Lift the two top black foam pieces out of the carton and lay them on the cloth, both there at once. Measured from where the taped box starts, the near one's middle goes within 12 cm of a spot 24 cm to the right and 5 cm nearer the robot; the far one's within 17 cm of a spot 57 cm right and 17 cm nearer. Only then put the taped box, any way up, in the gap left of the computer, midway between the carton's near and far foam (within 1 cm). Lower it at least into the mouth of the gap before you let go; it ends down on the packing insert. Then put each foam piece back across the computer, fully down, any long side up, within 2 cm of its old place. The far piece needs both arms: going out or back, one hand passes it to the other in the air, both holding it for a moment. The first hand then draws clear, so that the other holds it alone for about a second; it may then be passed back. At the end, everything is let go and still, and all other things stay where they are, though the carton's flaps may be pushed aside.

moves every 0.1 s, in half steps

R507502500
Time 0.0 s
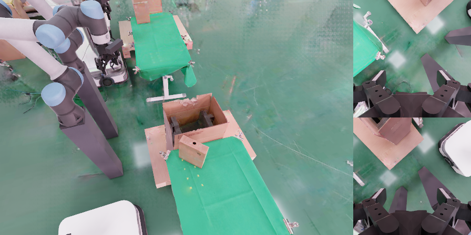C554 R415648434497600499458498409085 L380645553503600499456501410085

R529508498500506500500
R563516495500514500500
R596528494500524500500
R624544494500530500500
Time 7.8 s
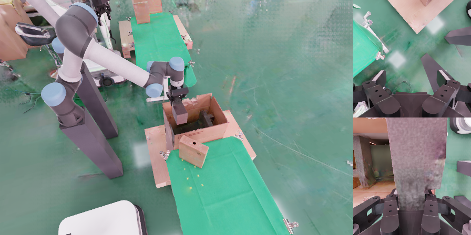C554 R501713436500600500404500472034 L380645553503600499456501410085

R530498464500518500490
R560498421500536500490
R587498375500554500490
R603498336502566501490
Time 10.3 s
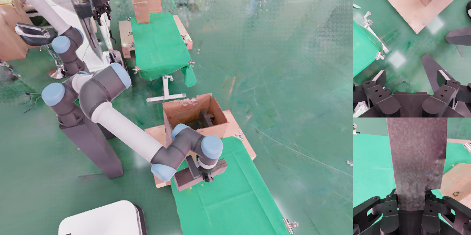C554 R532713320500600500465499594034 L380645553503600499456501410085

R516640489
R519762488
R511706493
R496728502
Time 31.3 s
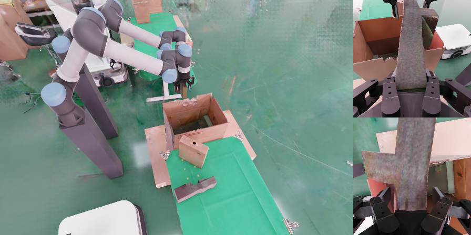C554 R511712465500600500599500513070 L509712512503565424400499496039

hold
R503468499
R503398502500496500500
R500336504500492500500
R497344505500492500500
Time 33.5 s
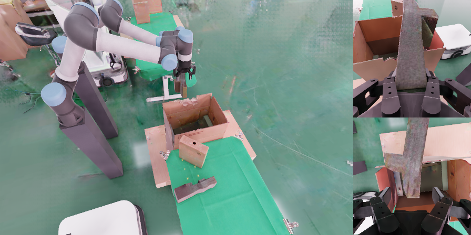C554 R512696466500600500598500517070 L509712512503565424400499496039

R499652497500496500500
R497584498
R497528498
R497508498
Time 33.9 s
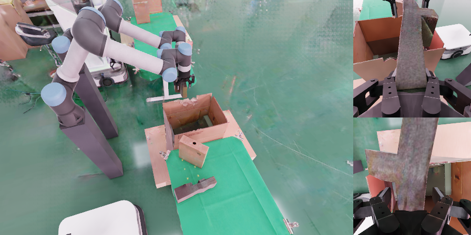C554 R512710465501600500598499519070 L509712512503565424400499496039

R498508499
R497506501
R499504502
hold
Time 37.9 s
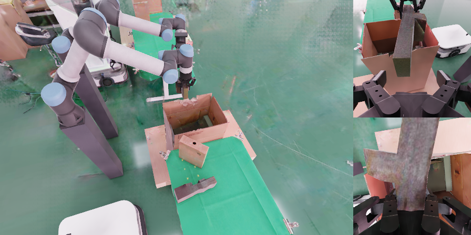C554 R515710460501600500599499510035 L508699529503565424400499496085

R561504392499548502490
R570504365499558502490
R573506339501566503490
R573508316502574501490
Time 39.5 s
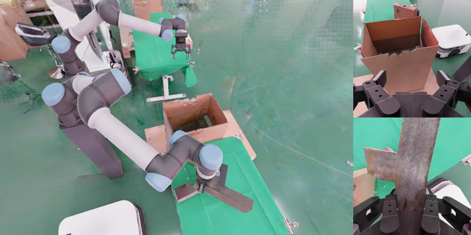C554 R528710304501600499463500407035 L508699529503565424400499496085

R422516332502564501490
R428516358502554501490
R437514386502546501490
R449514417502534501490
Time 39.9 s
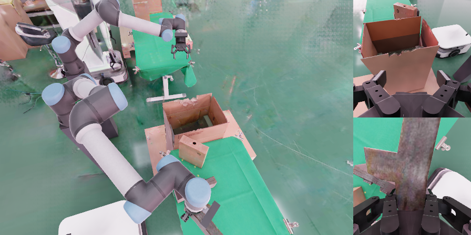C554 R516710279501600499435500424035 L508699529503565424400499496085

R467514450502520501490
R484512479502508501490
R494512494
R497512501
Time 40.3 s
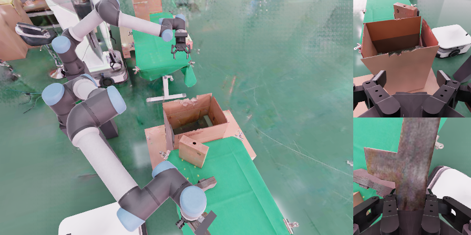C554 R513710274501600499430500428035 L508699529503565424400499496085

R497512501
R497512501
R497508501
R497506501
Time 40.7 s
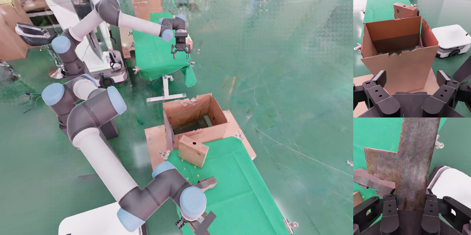C554 R513711274501600500430500428035 L508699529503565424400499496085

R497504501
hold
hold
hold
R506540494
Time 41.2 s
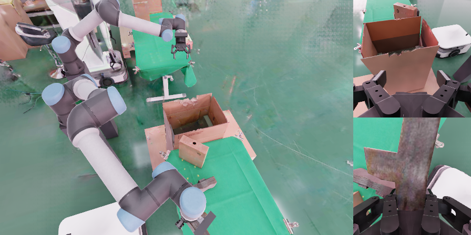C554 R513712274500600500430500428035 L508699529503565424400499496085

R513642486
R516766484
R511708490
R499730502
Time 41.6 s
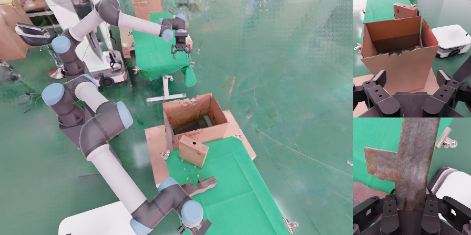C554 R515749272500600500430500428035 L508699529503565424400499496085

R488730512
R484738519
R491612511
R499526502
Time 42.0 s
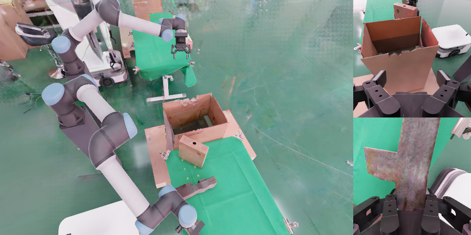C554 R513781274500600500430500429035 L508699529503565424400499496085

hold
hold
hold
R502500501500500500540
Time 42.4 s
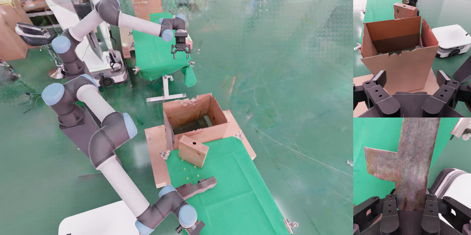C554 R513781274500600500430500429035 L508699529503565424400499496085

R500500500500500500540
R500500500500500500540
R500500500500500500540
R500500500500500500529
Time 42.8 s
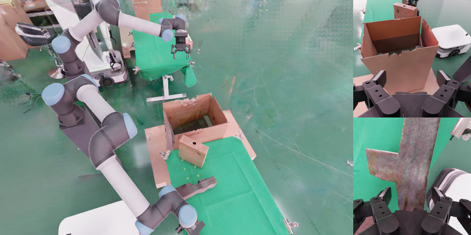C554 R513781274500600500430500429075 L508699529503565424400499496085

R500500500500500500516
hold
hold
hold
R502476501
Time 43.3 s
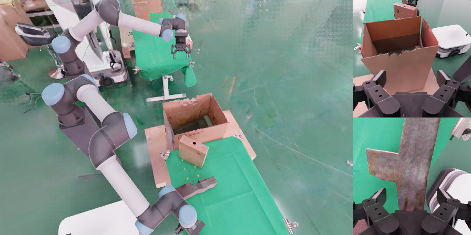C554 R513780274500600500430500429084 L508699529503565424400499496085

R504410500
R503328502
R498266511
R487248522
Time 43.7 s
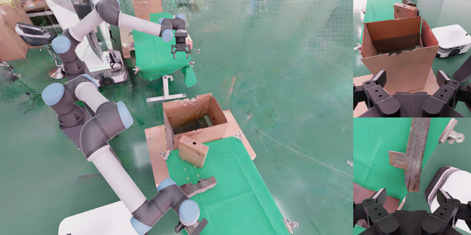C554 R513751275500600500430500429084 L508699529503565424400499496085

R479276532
R482346527
R491426516
R500478504
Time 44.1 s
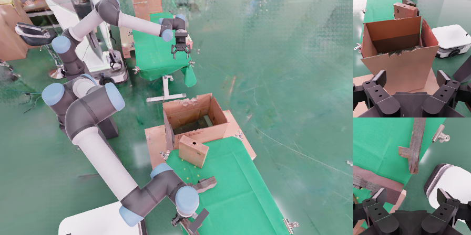C554 R510726279500600500430500429084 L508699529503565424400499496085

R501494503
R502494501
R501496503
R502496501
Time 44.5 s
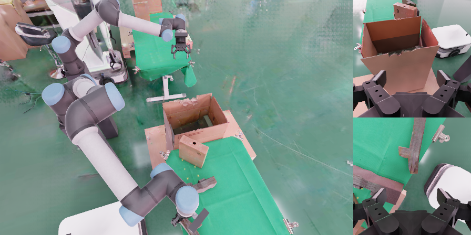C554 R510726279500600500430500429084 L508699529503565424400499496085

hold
hold
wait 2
R514500524500498500500
R542506590500492500500
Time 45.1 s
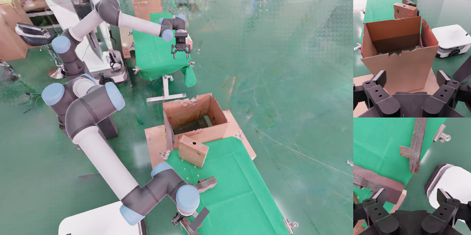C554 R511726282500600500431500428084 L508699529503565424400499496085

R576516683500484500500
R590524766500478500500
R581526816500474500500
R546516710500482500500
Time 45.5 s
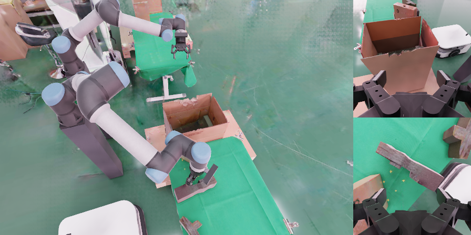C554 R526730328500600500441500419084 L508699529503565424400499496085

R526516710500482500500
R509518718500482500500
R499520759499478502500
R493512667500486500500
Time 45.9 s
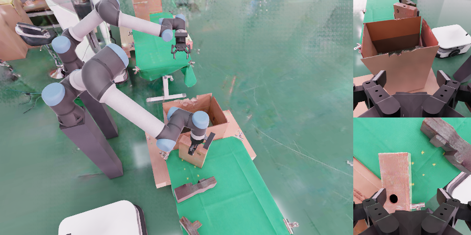C554 R527733364500600500450500414084 L508699529503565424400499496085

R494504573500494500500
R497502517
hold
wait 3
R501524498
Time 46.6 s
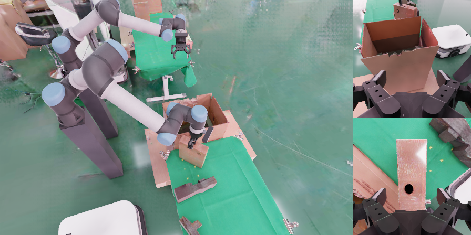C554 R527734373500600500452500412084 L508699529503565424400499496085

R501572498
R501594498
R498564499
R497524501
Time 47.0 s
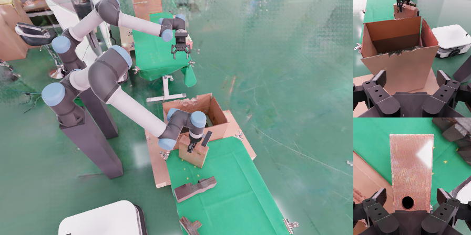C554 R527745373500600500452500412084 L508699529503565424400499496085

R497506501
R498506499
R498506499
R498506499
R498504499
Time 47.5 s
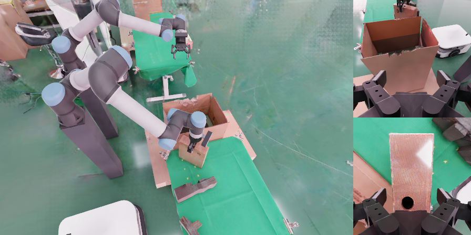C554 R527746373500600500452500412084 L508699529503565424400499496085

hold
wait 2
R500502500500500500460
R500502500500500500460
R500500500500500500460
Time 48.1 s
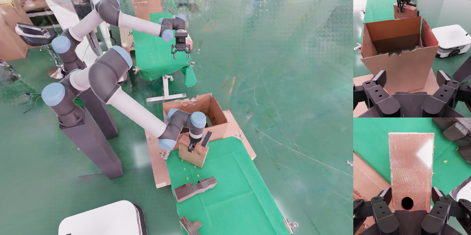C554 R527746373500600500452500412059 L508699529503565424400499496085

R500500500500500500460
R500500500500500500460
R500500500500500500460
R497496501500500500460
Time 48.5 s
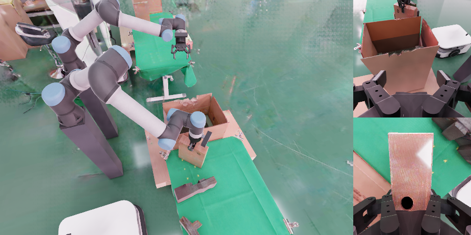C554 R526746373500600500452500412044 L508699529503565424400499496085

R500496500500500500460
R500500500500500500460
R500500500
hold
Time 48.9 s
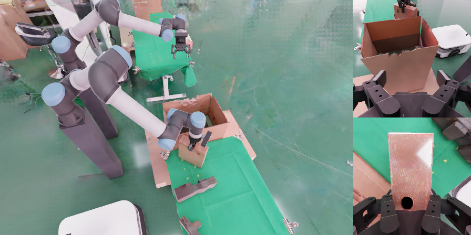C554 R526746373500600500452500412043 L508699529503565424400499496085

hold
R505474499500494500490
R515406495500482500490
R521318492500466500490
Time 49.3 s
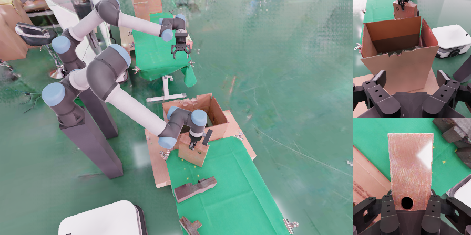C554 R527742373499600501456500410043 L508699529503565424400499496085

R518246492499454497490
R505220499499450497490
R491246504499456497490
R487320506499470497490
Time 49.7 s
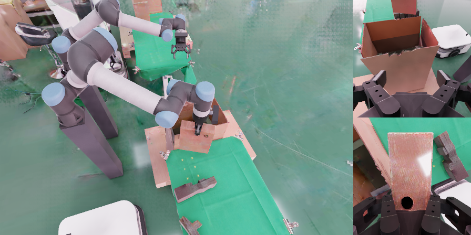C554 R528697372499600501483500401043 L508699529503565424400499496085

R493410505499486497490
R501470503
R503488499
R503490499
R502490501
R503490502
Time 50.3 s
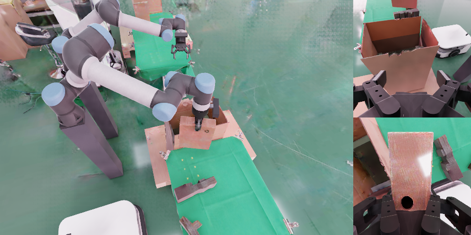C554 R527686373499600500489500401043 L508699529503565424400499496085

R502492501
R502494501
hold
hold
